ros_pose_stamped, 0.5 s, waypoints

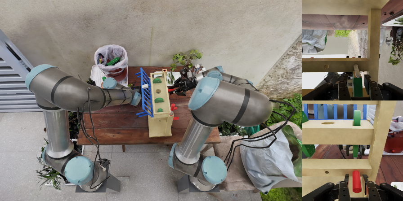R 485 -147 143, -6 86 -50, 100 7 -1, 30. L 481 -65 166, 10 -99 9, 99 10 1, 36. Camera -134 -17 1036, 52 0 -85, 0 -100 0
right_pose: {position: {x: 0.4855, y: -0.1473, z: 0.1432}, orientation: {x: -0.593, y: -0.631, z: -0.339, w: 0.367}}
right_gripper: {position: 0.0303}
left_pose: {position: {x: 0.4809, y: -0.0654, z: 0.1658}, orientation: {x: 0.454, y: 0.501, z: -0.491, w: 0.549}}
left_gripper: {position: 0.0362}

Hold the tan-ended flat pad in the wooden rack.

right_pose: {position: {x: 0.4853, y: -0.1469, z: 0.1443}, orientation: {x: -0.593, y: -0.631, z: -0.339, w: 0.367}}
right_gripper: {position: 0.0301}
left_pose: {position: {x: 0.4811, y: -0.0663, z: 0.1657}, orientation: {x: 0.454, y: 0.501, z: -0.490, w: 0.550}}
left_gripper: {position: 0.0149}
